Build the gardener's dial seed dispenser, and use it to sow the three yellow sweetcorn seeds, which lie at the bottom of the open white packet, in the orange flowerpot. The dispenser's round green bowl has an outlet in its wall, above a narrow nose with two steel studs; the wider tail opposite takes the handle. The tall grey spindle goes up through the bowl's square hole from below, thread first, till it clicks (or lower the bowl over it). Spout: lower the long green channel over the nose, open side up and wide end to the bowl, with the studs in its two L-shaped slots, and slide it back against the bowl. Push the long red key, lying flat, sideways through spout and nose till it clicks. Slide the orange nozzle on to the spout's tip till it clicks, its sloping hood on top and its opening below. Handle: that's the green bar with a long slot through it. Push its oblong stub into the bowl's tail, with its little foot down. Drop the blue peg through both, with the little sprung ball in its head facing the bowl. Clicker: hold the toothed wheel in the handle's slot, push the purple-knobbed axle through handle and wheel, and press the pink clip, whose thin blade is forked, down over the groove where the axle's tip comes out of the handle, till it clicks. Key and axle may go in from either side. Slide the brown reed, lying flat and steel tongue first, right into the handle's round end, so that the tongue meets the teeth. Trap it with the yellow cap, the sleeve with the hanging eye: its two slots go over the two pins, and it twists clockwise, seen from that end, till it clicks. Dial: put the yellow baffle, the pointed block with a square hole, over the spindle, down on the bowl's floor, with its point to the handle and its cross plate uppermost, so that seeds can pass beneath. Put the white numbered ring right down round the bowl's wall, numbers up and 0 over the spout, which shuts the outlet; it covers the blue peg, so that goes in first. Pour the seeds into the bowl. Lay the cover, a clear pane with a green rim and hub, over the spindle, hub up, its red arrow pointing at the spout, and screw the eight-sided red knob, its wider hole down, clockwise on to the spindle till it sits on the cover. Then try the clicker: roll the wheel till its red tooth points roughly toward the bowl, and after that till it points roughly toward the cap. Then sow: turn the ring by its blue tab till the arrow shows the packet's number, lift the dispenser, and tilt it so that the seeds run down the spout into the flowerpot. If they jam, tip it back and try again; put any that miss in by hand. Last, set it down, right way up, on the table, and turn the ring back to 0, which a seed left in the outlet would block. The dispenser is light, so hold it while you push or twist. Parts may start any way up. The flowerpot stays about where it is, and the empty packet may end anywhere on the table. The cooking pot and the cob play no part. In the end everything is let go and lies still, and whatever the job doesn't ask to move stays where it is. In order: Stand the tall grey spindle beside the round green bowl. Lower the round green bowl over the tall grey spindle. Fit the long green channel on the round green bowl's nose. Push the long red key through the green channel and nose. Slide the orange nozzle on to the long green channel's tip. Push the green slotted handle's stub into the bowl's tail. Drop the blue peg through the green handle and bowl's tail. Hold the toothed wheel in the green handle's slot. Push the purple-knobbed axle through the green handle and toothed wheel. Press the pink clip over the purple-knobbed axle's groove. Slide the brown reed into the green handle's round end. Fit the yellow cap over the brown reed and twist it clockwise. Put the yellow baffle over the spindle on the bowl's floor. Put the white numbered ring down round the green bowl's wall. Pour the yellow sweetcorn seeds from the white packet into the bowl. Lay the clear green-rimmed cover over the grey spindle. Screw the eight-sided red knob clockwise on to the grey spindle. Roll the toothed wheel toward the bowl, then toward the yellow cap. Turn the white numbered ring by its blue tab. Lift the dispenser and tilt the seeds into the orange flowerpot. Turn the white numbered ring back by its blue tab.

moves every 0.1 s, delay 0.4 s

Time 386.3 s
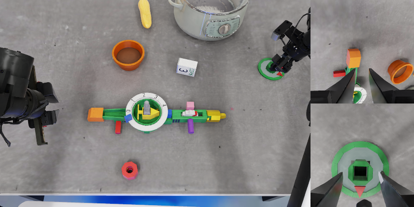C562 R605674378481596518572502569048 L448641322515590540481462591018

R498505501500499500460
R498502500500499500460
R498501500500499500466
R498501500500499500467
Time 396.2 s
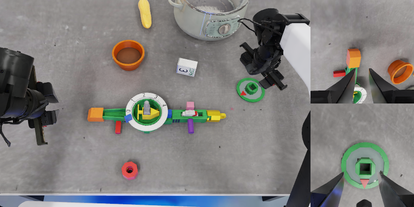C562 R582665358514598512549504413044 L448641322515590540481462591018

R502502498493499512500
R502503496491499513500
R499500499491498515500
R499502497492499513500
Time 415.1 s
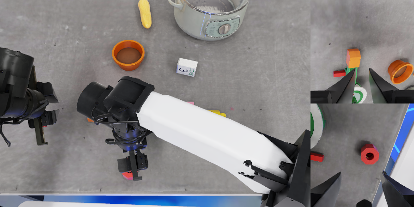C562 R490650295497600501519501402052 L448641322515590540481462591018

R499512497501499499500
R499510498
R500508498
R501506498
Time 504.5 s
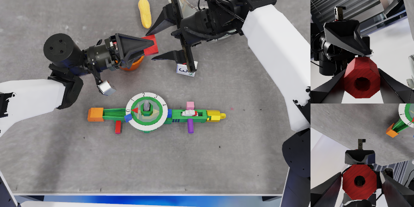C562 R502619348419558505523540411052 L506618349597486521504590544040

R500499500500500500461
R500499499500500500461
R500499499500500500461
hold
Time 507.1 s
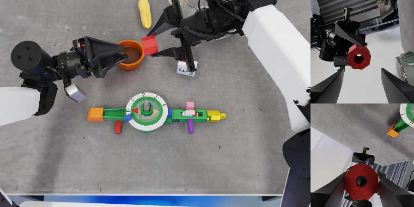C562 R502618348419558506522540411040 L490621345597490521504597525050

L497511495476502500500
L497510495476502500500
L497509495476501500500
L497508495476501501500
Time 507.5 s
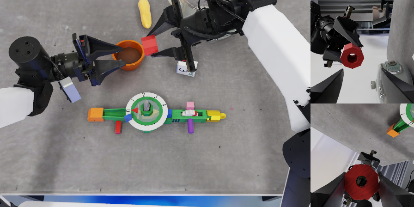C562 R502618348419558506522540411040 L489623344598497522503600497050

L497508496476501501500
L497508495476501500500
L498509495476501500500
L498507495476501500500
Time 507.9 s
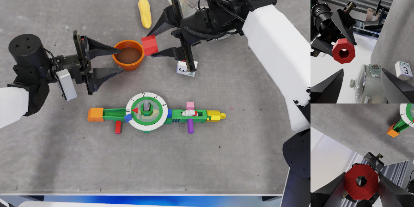C562 R502618348419558506522540411040 L488626343597504522503595468050

L498507494477501500500
L498507493477500499500
L498506494476500499500
L498505495477500500500
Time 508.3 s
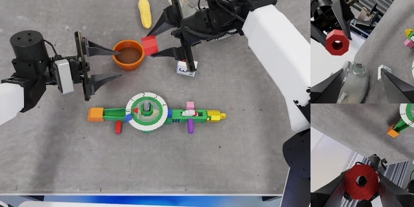C562 R502618348419558506522540411040 L487629343597511521502584446050

L498505495477499500500
L497507494477498500500
L497507495477497500500
L497506496477496500500
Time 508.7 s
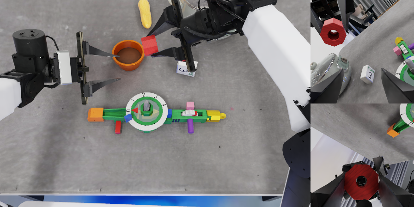C562 R502618348419558506522540411040 L486631342597518519503563422050

L498505496478496500500
L498505496478496501500
L498505496478496501500
L498506496478495501500
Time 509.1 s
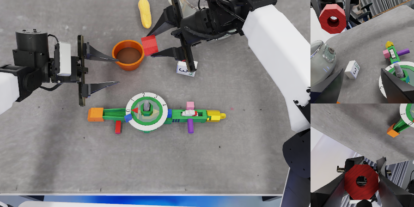C562 R502618348419558506522540411040 L485633340596524516506539408050

L498506496478494500500
L498505496478494500500
L498504497478494500500
L498504497479494501500
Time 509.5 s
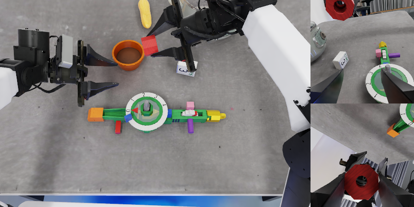C562 R502618348419558506522540411040 L484635339594531515511513401050

L498505496479494501500
L499503497486496500500
L500500498494499499500
L501498499
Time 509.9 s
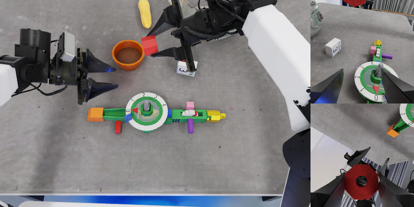C562 R502618348419558506522540411040 L483638339592537514520486403050

L501497499
L501497499
L501497499
L501497499
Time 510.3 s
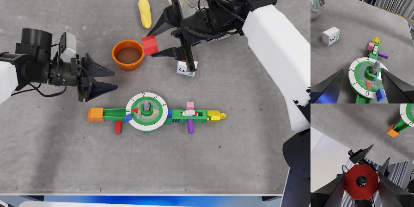C562 R502618348419558506522540411040 L483639338591540513526471408050

L501497499
L501497499
L501497499
L501498499
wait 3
L499502499493497501500
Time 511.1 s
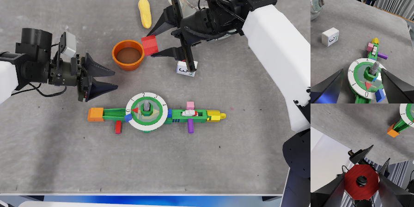C562 R502618348419558506522540411040 L483639338591540512525471408050

L498505499485494502500
L497507498480491502500
L497509498478490503500
R500504498506499495490 L497509498478490503500
R500509495512499490490 L497509498478490503500
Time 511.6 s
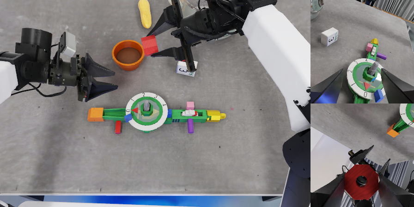C562 R502618348419558506522540411040 L483638338591540512526468409050

R500511494516498486490 L497509498479490504500
R500510496518497485490 L497509498479489504500
R501512497517497484490 L497509498479489504500
R501512497517497483490 L497509499479489504500
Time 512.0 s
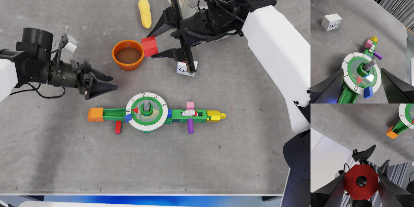C562 R502619347421561507524542412040 L482640337589545510536447423050

R501512497516496483490 L497509499480488504495
R502511497516496483490 L497509498480488504495
R503511497515496482490 L497509498480488504500
R503511497515495482490 L497509498480487504500
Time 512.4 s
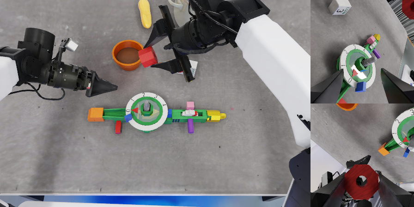C562 R501624344433572516537551423040 L481643337586551509547431444050

R503511496514495481490 L497510498480487504500
R504511496513495481490 L496509498480487504500
R504511496512495480490 L496509498481486504500
R505511497511494480490 L496509499481486505500
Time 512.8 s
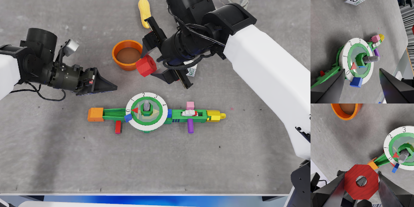C562 R500628341447581525553555435040 L481645336582556508555423469046

R504512496511494479490 L497509499481486505500
R504512497510494479490 L496510498481486505500
R504511497509494479490 L496509498482485505500
R505511497508494479490 L496509498482485505500
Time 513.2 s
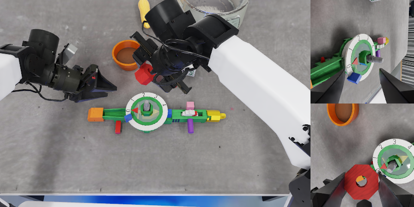C562 R500632338464587533570549448040 L480648336579561506561421496046

R505511496508494478490 L496509498482485505500
R505511496508494478490 L496509498482485505500
R505513496507494478490 L496509499483484506500
R505513497507494478490 L495509498483484506500
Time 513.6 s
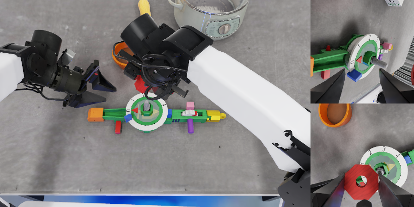C562 R500636335480590539583537458040 L479650336576565505563425521046

R505518499505496482490 L495509498483484506500
R505520500504497487490 L495509499485485505500
R505516502503499492490 L496507499489489504500
R502507504503500496490 L496508499488488505500
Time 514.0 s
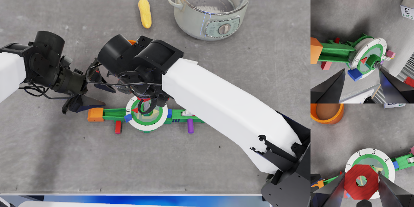C562 R500641332501589545594514470040 L478653335571570504559437550046

R502500505503500498490 L496509498486486506500
R502499504503500498490 L495510497484483506500
R503499504502500498490 L495509497484482506500
R503499504502501498490 L495510497484482506500
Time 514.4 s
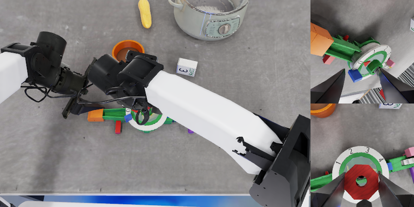C562 R501648331511588546596502474040 L477655334568573503552449568046

R503499504502501498490 L495510497484482507500
R503499503502501498490 L494511497484482507500
R503499503502500498490 L494510497485482507500
R503499503502500498490 L494510497485481507500
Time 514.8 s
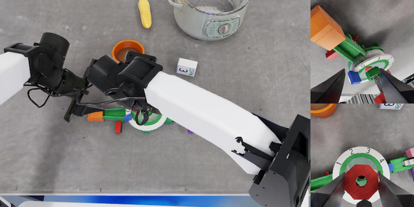C562 R501648331511588547597502474040 L476657334564576502542462583046

R503499503502501498490 L494510497485481507500
R503498504502501498490 L494510497486481507500
R503498504502501498490 L494509497486481507500
R503499503502500498490 L495507497490487506500
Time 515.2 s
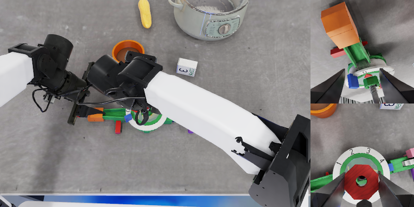C562 R501648331511588547597502474040 L475660333559581501523482596046

R503499503502500498490 L495506498495493504500
R503499503502501498490 L496504499498497503500
R503498504502501498490 L496503499499499503500
R503499504502501498490 L496504498498499503500
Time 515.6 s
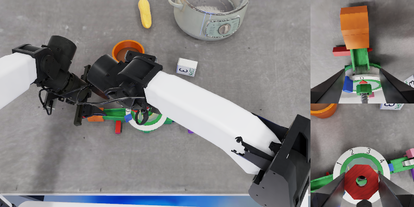C562 R501648331510588547597502474040 L474662332555584500503498600046

R503499503502500498490 L496503499499499503500
R503499503502501498490 L496503499499499503500
R503499503502501498490 L496503499499499503500
R503499503502501498490 L496503499499499503500
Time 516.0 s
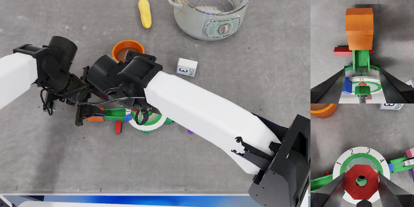C562 R501648331511588547597502474040 L474663332554584499500500600046

R503499503502501498490 L496503499499499503500
R503499503502500498490 L496503499499499503500
R503499503502501498490 L498502499
R503499503502501498490
R503499503502501498490
R503499503502500498490
R503499503502501498490
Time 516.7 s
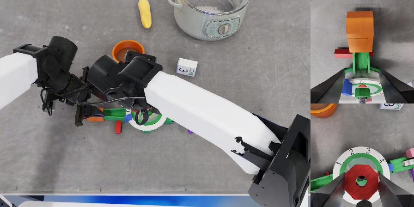C562 R501648331511588547597502474040 L473663332553585499500501600046

R503499503502501498490 L504509500
R503499504502501498490 L507515500
R503498504502501498490 L508516500
R503499503502500498490 L507512501
R503499503502500498490 L506510501
R503499503502501498490 L505509500
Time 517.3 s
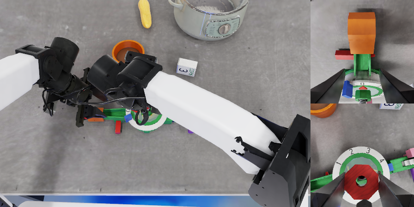C562 R501648331511588547597502474040 L474665331552585498500502600046

R503498504502501498490 L503508500
R503498504502501498490 L503507500
R503499503502501498490 L503508500
R503499503502501498490 L504508500
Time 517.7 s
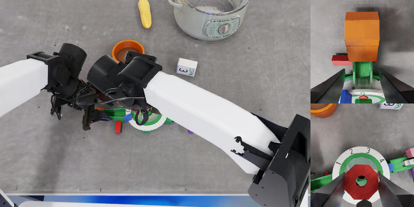C562 R501648331511588547597502474040 L476670331552585499500502600046

R504499503502501498490 L503507500
R504499503502501498490 L502504500500500499460
R503499503502501498490 L500502500500500499460
R503499503502501498490 L500501499500500500468
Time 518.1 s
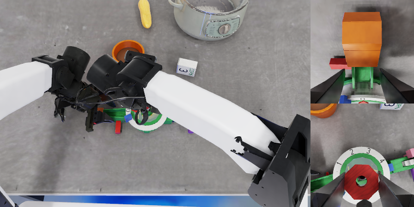C562 R500648331511588547597502474040 L477672331552585499500502600046

R503499503502500498490 L499501499500500500473
R503499503502501498490 L499501500500500500473
R503499503502501498490 L500501499500500500473
R503499503502500498490
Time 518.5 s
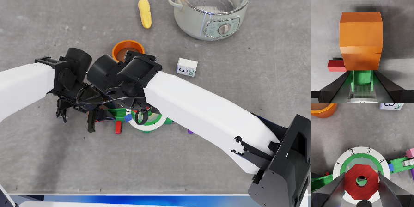C562 R501648331511588547597502474040 L478673332552585499500502600027

R503499503502501498490
R503499503502501498490
R503499503502501498490
R503499503502501498490
R503499503502501498490
R502499503
R501499502
hold
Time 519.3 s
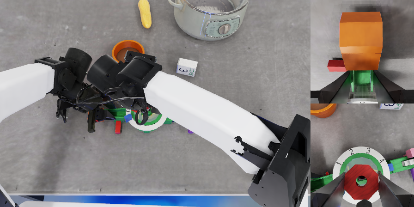C562 R501648331511588547597502474040 L478673332552585499500501600027

hold
hold
R501501500 L500500500
R500503500 L500500501
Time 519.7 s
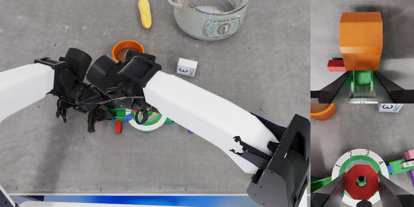C562 R501648332512587548597501474040 L478673332552585499500501600027

R500506500
R500507500
R499509500
R499509501
R499509501
R499509501
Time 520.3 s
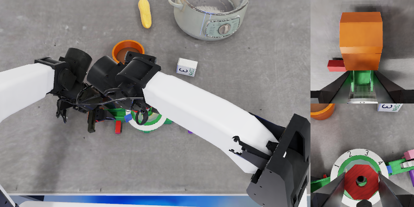C562 R501649331513587548596500474040 L478673332552585499500501600027

R499508501
R499507501
R499507501
R499508500
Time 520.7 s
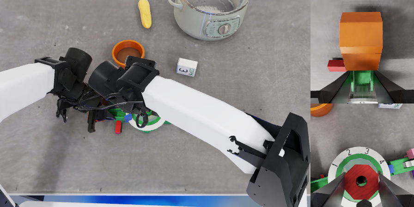C562 R501653331513587548596500474040 L478673332552585499500502600027

R500506500
R500504500
R500504500
R500504500
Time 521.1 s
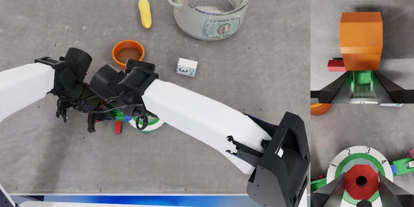C562 R501655332513586549596500474040 L478673332552585499500502600027

R500504499
R500504499
R500504500
R500504500
R500504499
R500504499
R500504500
R500504500
R500504500
R500504499
R500504499
R500504500
R500502500
R500501500
R500501500500500500516
R500501500500500500516
R500501500500500500514
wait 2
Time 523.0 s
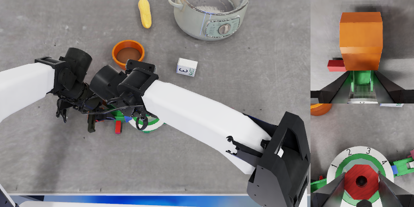C562 R501655332513586549596501474040 L478673332552585499499502600027

hold
hold
R500502499493500502500
R500502498485500504500
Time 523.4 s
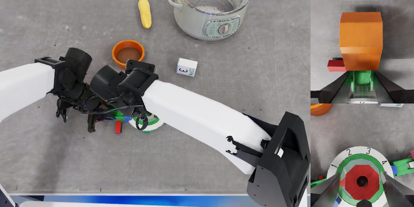C562 R501655332513586549596501474054 L478673332552585499499502600027

R501502497480499505500
R501502494479499505500
R500503492478498504500
R500503492478498504500
R501503492478498505500
R501501492478498505500
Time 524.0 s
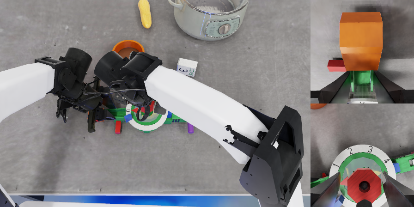C562 R501655333508593535596502472054 L478673332552585499499502600027

R501500492485476501500
R502501492493454499500
R500500494498440499500
R498499496499436500500
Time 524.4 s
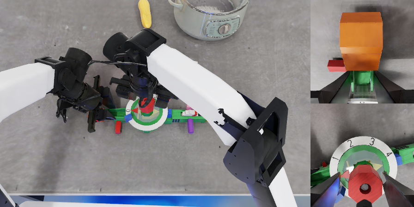C562 R500656332502599514596502472054 L478673332552585499499502600027

R498498497499435500500
R499499497499435500500
R499500497499435500500
R499500497499436500500
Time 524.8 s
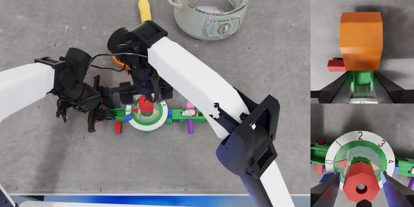C562 R501656331500600502597500524054 L478673332552585499499502600027

R498499497499436500500
R498499497499435500500
R497498497499435501500
R497499497499435501500
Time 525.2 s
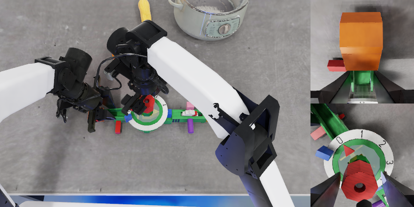C562 R502656332500600501560499580054 L478673332552585499499502600027

R498499497499436501500
R497498497499435501500
R497497497499435501500
R497497496499435501500
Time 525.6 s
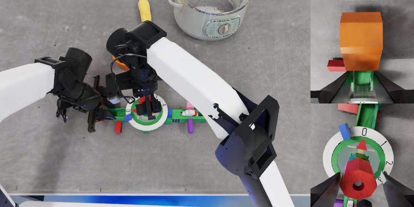C562 R501656333501600500476500597054 L478673332552585499499502600027

R498497496499436501500
R498498496499436500500
R498498496499436500500
R498498495499435500500
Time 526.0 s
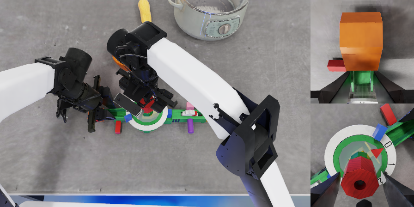C562 R501656333502600500414502552054 L478673332552585499499502600027

R499498495498457501500
R499498496498480501500
R499499495498494501460
R499499495497498501460
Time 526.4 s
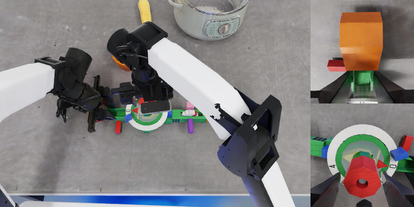C562 R500656333503600502403503477054 L478673332552585499499502600027

R500499496497499501460
R501499496498499500461
R501500496498499500461
R501500495497499500461
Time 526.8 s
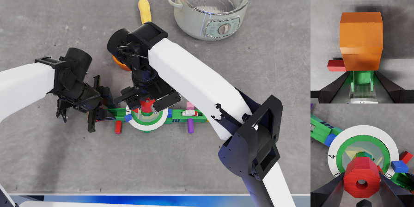C562 R499656333502600502412503452041 L478673332552585499499502600027

R500500495
R501500495
R501500495
R501500495
R501500495
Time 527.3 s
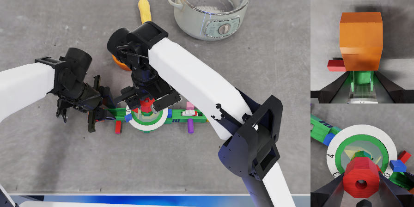C562 R499656333501600502413502452040 L478673332552585499500502600027

R501500495
R501500495
R501500496
R500500497
R500500497
R500500497
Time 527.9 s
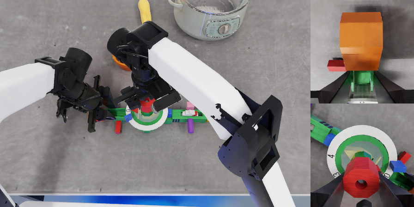C562 R499656332502600501413502451040 L478673332552585499500502600027

R500500497
R500500497
R500500497
R500501497
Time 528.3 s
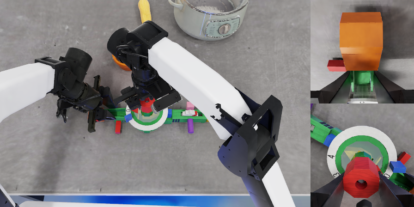C562 R499656332502600501413502451040 L478673332552585499500502600027

R500501497
R500500498
R501500498
R501501498499522501490
R500501498499543501490
R500500498499556501490
R500500497498560501490
R499500497498561501490
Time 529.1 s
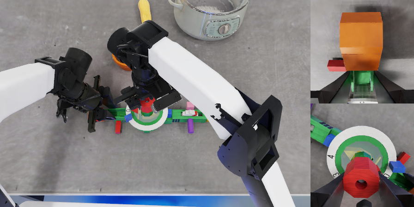C562 R499656332502600501411502454040 L478673332552585499500502600027

R499500497498561501490
R498501498499561502490
R497501498499561502490
R496501498499561502490
